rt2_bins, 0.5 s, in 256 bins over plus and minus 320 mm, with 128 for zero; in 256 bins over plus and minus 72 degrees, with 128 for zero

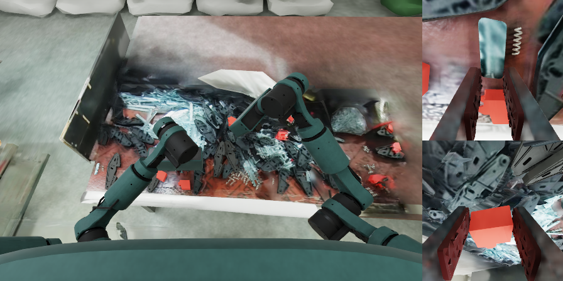R 557 -97 119, 27 31 -91, -76 65 -1, 29. L 418 96 33, 1 -1 -100, 0 -100 1, 14. Base. Head 0 60. Camera 165 -2 684, 50 0 -87, -1 -100 0

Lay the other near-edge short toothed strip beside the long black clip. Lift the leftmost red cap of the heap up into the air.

0 127 129 129 129 128 130 219 128 128 120 128 128 128 233 128 128 128 128 128
